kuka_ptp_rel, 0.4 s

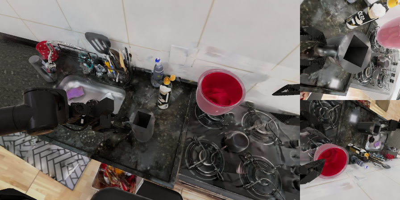R joints -57 -71 35 -94 -27 12 83, 494 -301 367, 20 65 -73, 96 3 28, 59. L joints 75 91 57 -137 62 32 -16, 336 164 148, 26 -61 -74, -90 -43 3, 24. Camera 163 8 815, 44 14 -89, 31 -95 0

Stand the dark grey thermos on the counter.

R: GRIP(60.2)
L: PTP_REL {A1 0.92, A2 0.50, A3 -0.95, A4 0.71, A5 -0.90, A6 -1.40, A7 0.60}
L: GRIP(0.0)
